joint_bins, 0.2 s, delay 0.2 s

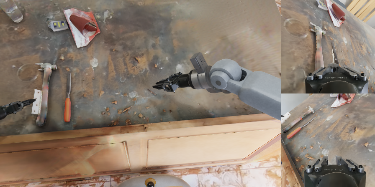R joints -8 38 -53 98 82 -35 -9, 487 -43 94, 25 68 -68, 70 -62 -36, 22. L joints 42 -1 31 -79 -102 26 38, 466 446 101, 53 -57 -63, -13 -79 60, 2. Camera 106 58 973, 37 -4 -93, -10 -100 0

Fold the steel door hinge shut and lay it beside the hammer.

129 131 127 132 128 122 142 56 127 128 126 131 132 135 121 0
